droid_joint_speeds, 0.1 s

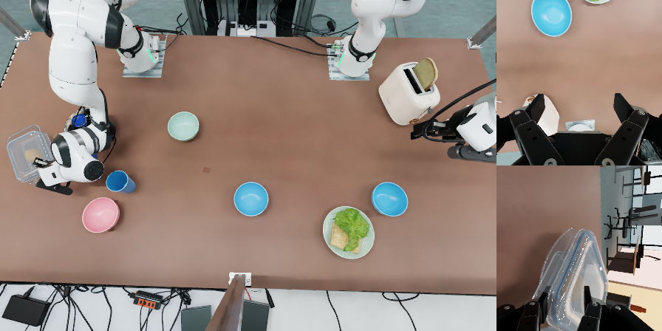R joints 28 49 -38 -105 -44 126 43, 571 -799 82, -17 -88 -44, -8 -43 90, 41. L joints 6 9 -4 -88 -3 88 5, 565 525 399, -17 -6 -98, -5 -100 7, 89. Camera 868 35 1036, -32 -1 -95, -2 100 0

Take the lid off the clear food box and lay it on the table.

[0.00, 0.00, 0.00, 0.00, 0.00, 0.00, 0.00, 0.55, 0.00, 0.00, 0.00, 0.00, 0.00, 0.00, 0.00, 0.00]
